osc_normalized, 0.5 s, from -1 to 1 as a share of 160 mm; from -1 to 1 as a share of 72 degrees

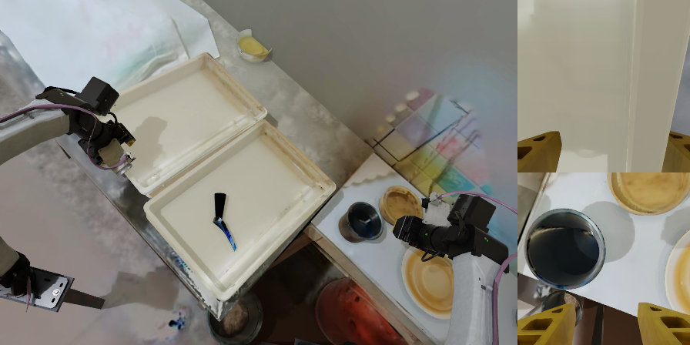R 339 -482 202, 41 -4 -91, -11 -99 0, 42. L 366 314 93, 21 -19 -96, -81 52 -28, 61. Camera 0 1 884, 48 -8 -87, 23 -95 22

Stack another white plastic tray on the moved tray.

[0.000, 0.000, 0.000, 0.000, 0.000, 0.000, 0.11, -0.081, -0.015, 0.071, -0.040, -0.028, -0.037, 1.00]
